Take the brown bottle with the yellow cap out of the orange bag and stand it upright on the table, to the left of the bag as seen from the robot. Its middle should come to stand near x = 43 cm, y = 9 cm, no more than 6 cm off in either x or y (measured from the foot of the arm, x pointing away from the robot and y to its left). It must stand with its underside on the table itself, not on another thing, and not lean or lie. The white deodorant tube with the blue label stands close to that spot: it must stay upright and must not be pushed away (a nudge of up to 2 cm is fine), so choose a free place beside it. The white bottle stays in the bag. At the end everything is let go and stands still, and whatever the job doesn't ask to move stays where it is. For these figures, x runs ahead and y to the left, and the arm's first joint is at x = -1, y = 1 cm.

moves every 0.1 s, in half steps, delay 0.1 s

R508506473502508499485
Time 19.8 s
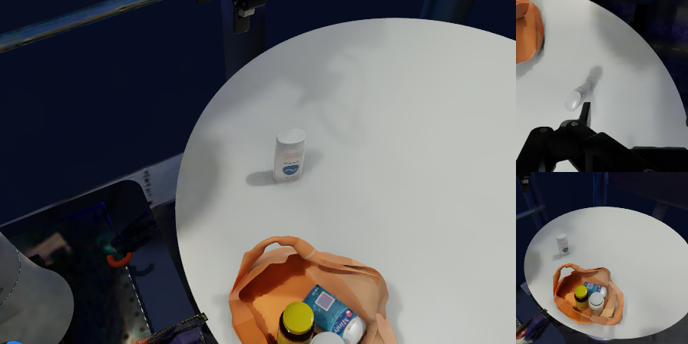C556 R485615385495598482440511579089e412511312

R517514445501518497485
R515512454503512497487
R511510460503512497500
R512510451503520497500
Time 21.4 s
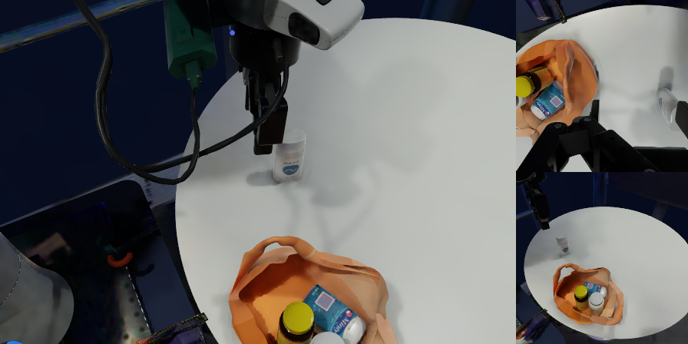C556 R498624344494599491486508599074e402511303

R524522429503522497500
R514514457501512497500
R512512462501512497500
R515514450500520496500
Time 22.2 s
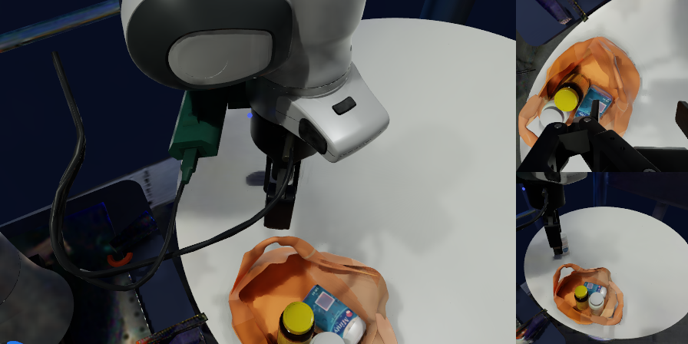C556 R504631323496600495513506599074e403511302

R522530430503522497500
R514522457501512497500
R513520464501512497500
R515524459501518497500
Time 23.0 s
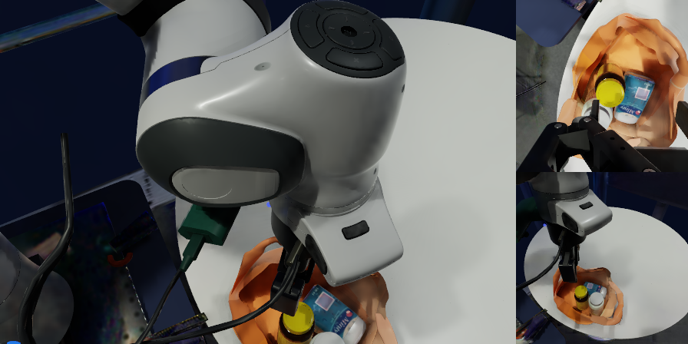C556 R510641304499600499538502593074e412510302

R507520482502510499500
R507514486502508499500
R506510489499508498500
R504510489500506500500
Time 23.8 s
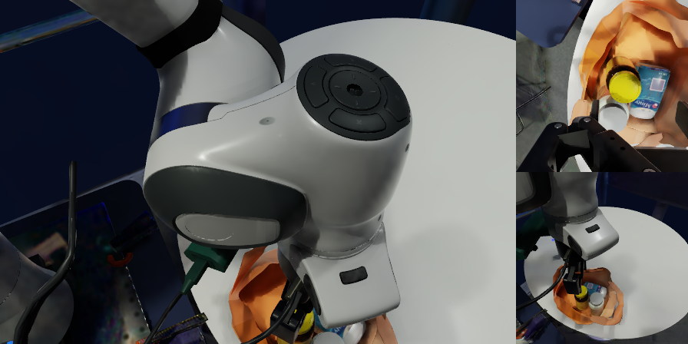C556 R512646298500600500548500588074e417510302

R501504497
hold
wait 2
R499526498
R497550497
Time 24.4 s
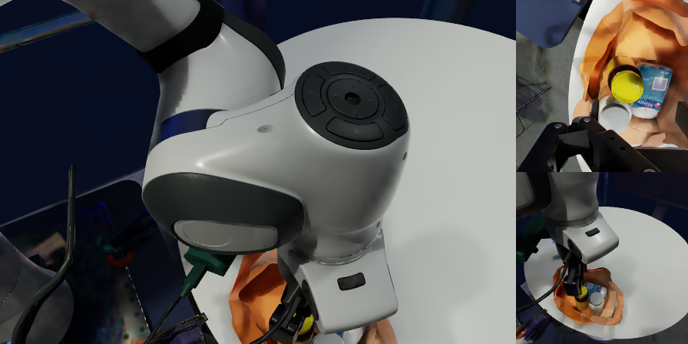C556 R512647298500600500549500587074e419511302

R498572496
R501570497
R502544499
R503536501
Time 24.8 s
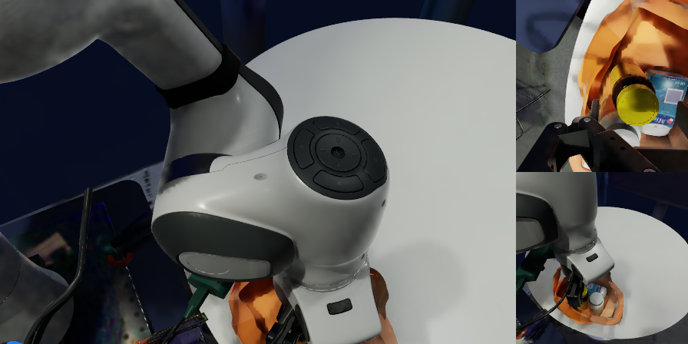C556 R511660297500600500549500587074e430512303

R501538502
R501542502
R503532501
R503508503502500499460
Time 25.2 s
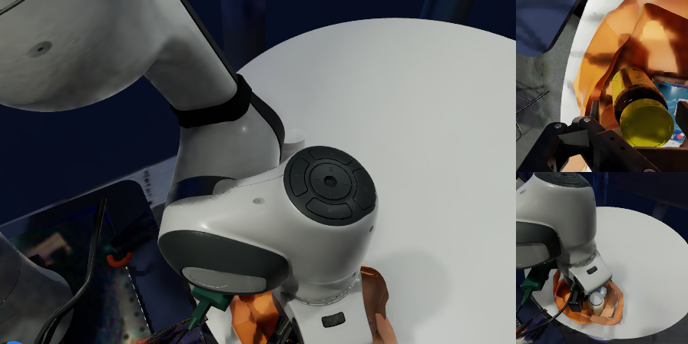C556 R511668297500600500549500587074e438514304

R501502502502500499460
R500500500500500500460
R500500500500500500460
R500500500500500500460
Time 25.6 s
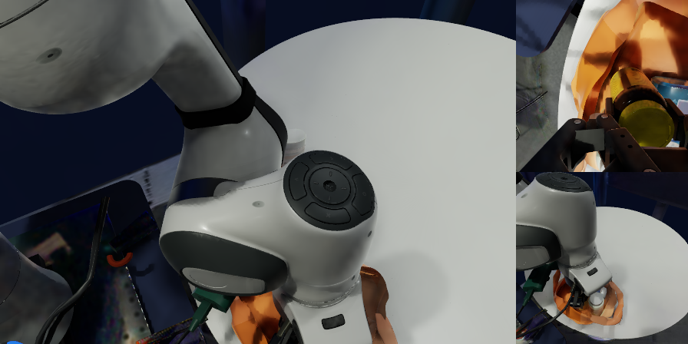C556 R511669297500600500549500587050e439515304

R500500500500500500460
R500484500500500500460
R500468500500500500460
R500436500
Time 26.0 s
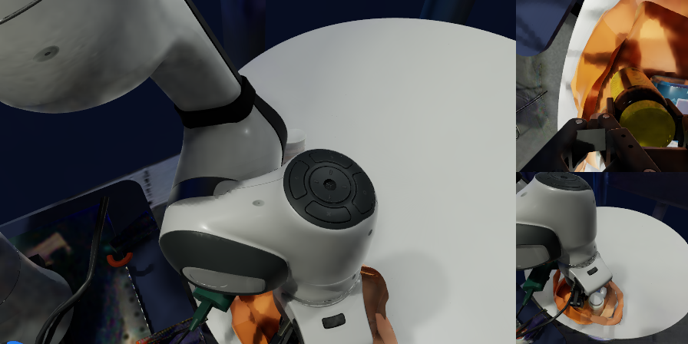C556 R512667297500600500549499587049e437514304

R497418499
R495404498
R495400498
R497410497
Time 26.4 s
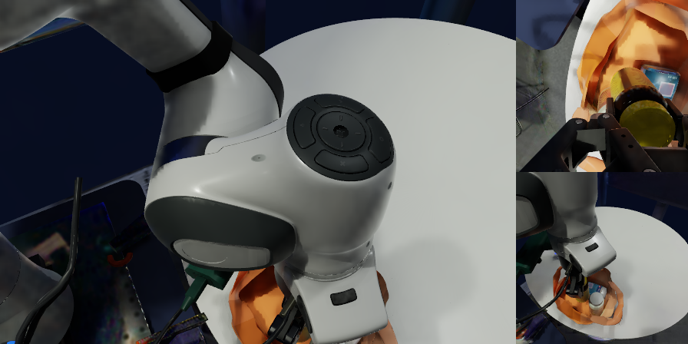C556 R512650297501600501549499587049e421511302

R499420498
R499460498
R497488499
R497506499
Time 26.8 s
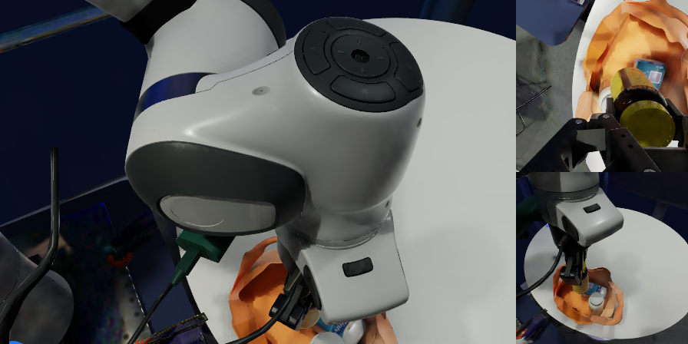C556 R512637297500600501549499587049e410510301

hold
hold
hold
R496474517
R493448534
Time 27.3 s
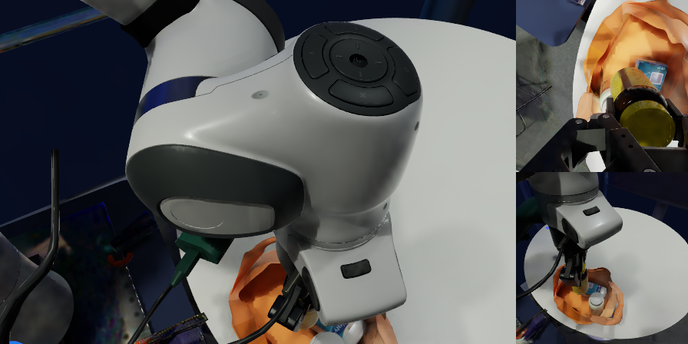C556 R512637297500600500549499587049e409510301

R485446555
R479466562
R481482567
R489486540
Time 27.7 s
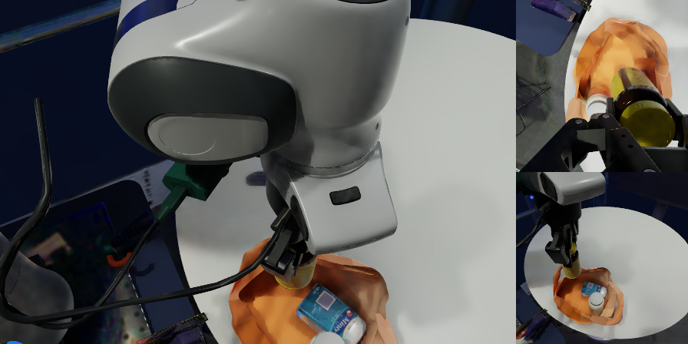C556 R509629308500600500549500587049e401511301

R485492541
R483502555
R480502579
R488500547
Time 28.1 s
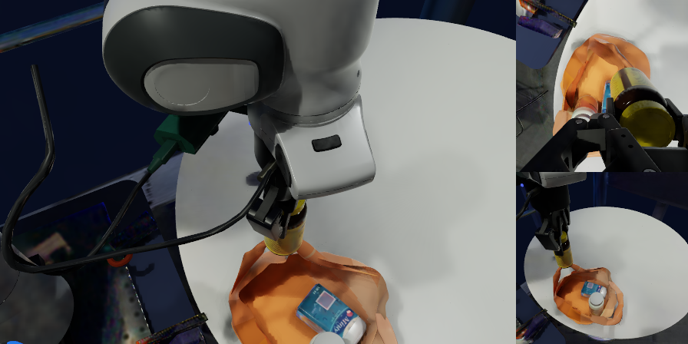C556 R506627319500600500549500587049e399511302

R487502541
R485506555
R480506579
R488504547500498500490
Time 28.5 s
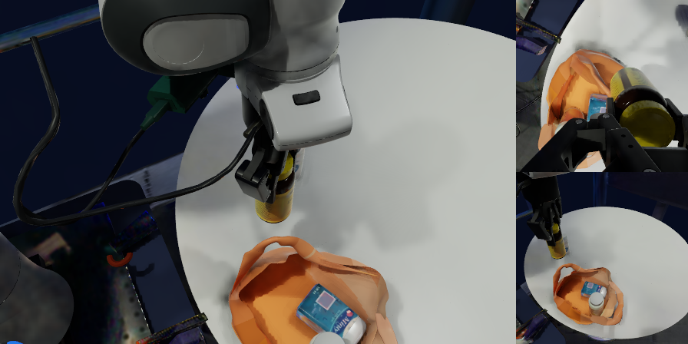C556 R503628330500600500549500587049e398512303

R489508540
R486512554
R481514578
R488508549
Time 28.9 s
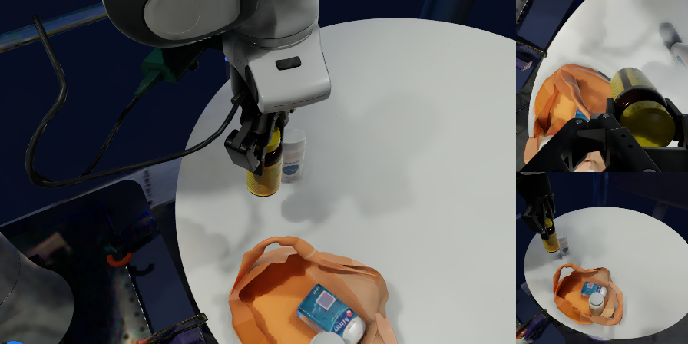C556 R500630341500600499548500588049e399511304

R492512541
R487520551
R482526573
R489516546
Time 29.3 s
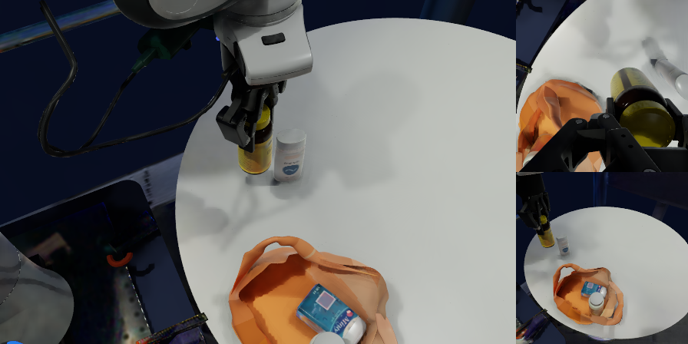C556 R497633352500600499548500588049e402511306

R492520536
R489530546
R485544565
R492526541
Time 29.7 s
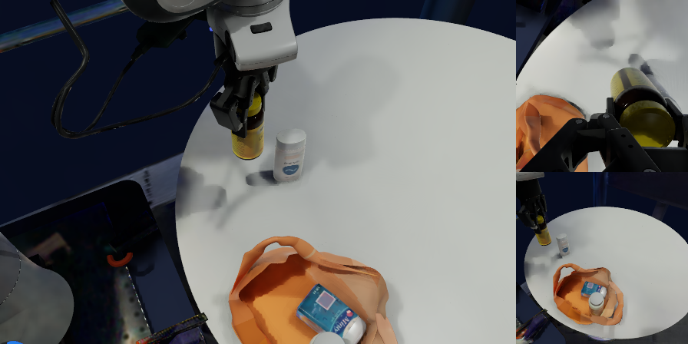C556 R494639362500600499548500588049e407511309

R496532526
R493546529
R490566542
R496542526
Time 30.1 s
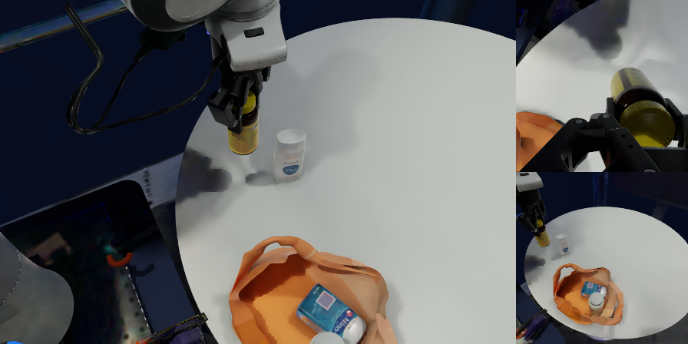C556 R492647369500600500548500588049e415511313

R502536510
R500546504
R497562508
R501550506
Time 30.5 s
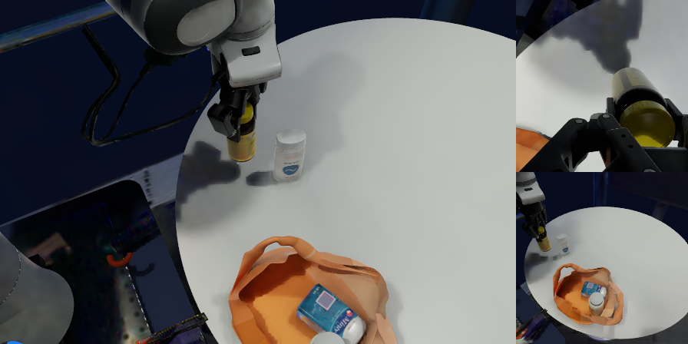C556 R491657372500600500548500588049e424512317

R502532504
R503526501
R503524501
R504518498
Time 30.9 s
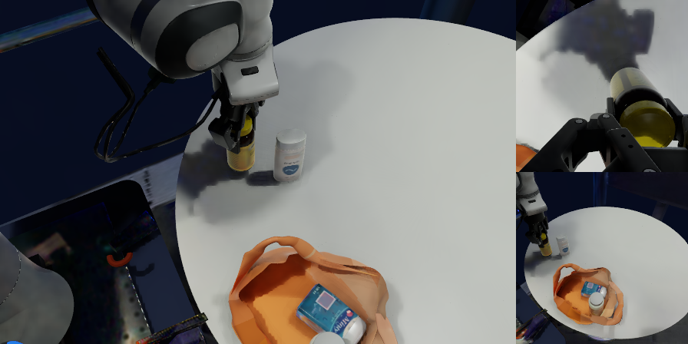C556 R491665372500600500548500588049e432514320

R502514499
R500516500
R500516500
R503516501
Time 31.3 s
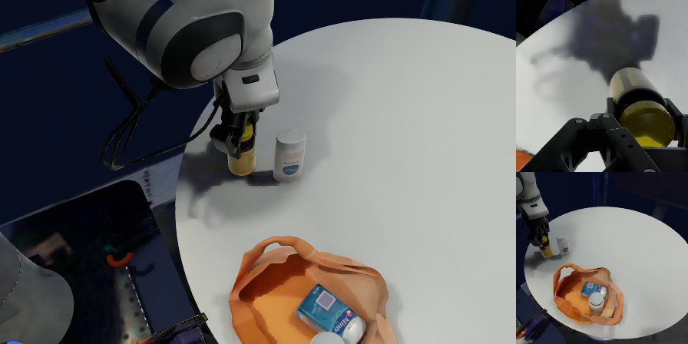C556 R491668372500600500548500587049e435515321

R503510501
R501506502
hold
hold
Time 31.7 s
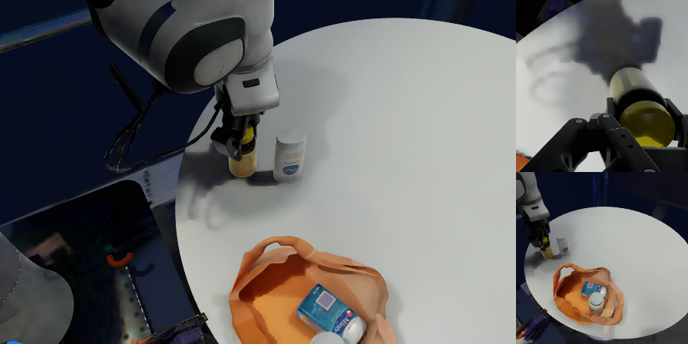C556 R492669372500600500548500587049e437516322

hold
hold
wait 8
R499502498500500500540
R499502498500500500540
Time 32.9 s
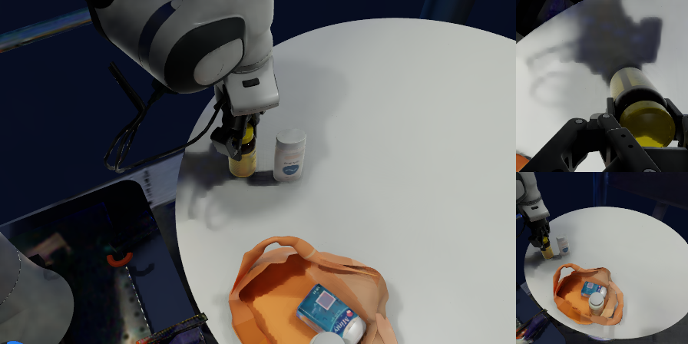C556 R491669373500600500548500587049e437516322

R499502498500500500540
R502500499500500500533
R502482499500500500523
R500466500500500500513
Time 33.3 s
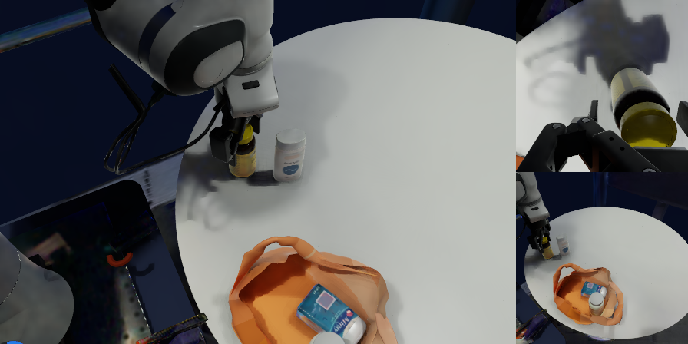C556 R492670372500600500549500587081e436516322

R497440499
R496426500
R497416497
R497416497
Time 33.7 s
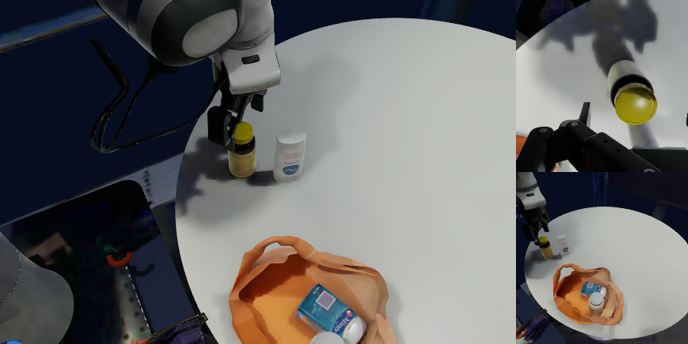C556 R492657373501600500549500587090e426513318

R497424499
R496434502
R496464502
R497490499
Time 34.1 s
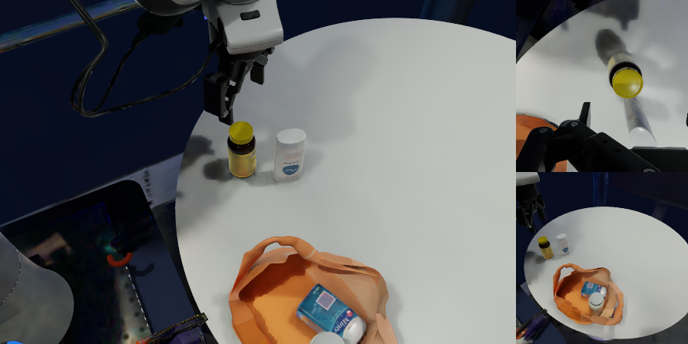C556 R492642373501600500549500587090e414511313

R497506499
hold
hold
hold
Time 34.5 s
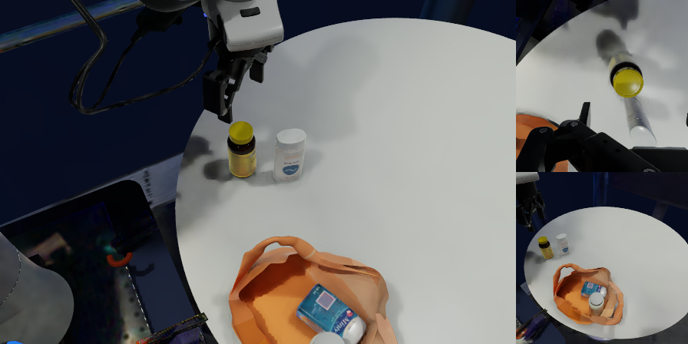C556 R492642372500600500549500587090e413511313

hold
hold
hold
hold
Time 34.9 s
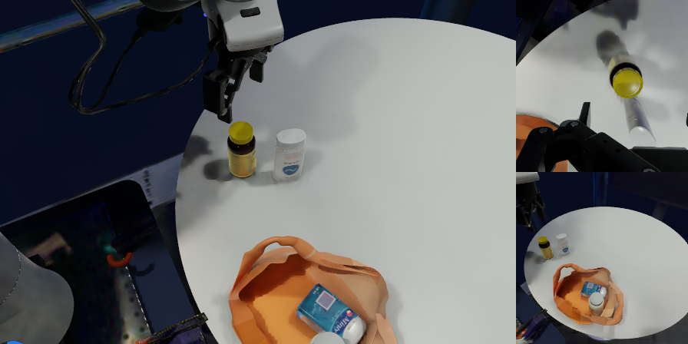C556 R492642373500600500548500587090e413511313

hold
hold
hold
hold
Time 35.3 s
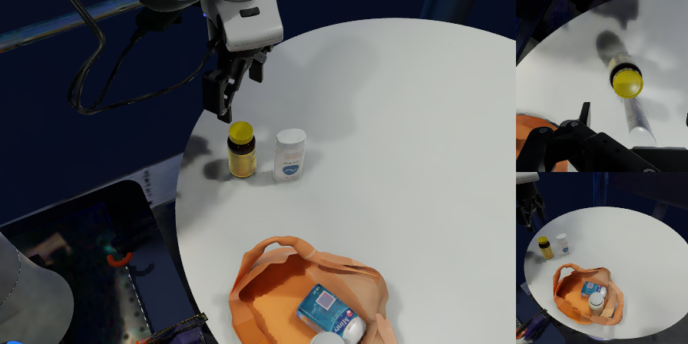C556 R491642373500600500548500587090e413511313

hold
hold
hold
hold
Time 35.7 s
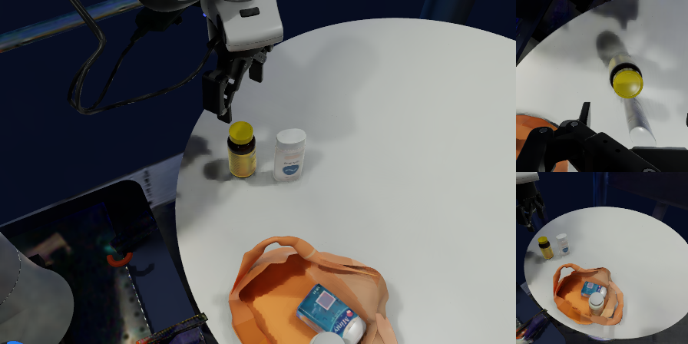C556 R491642373500600500548500587090e413511313

done
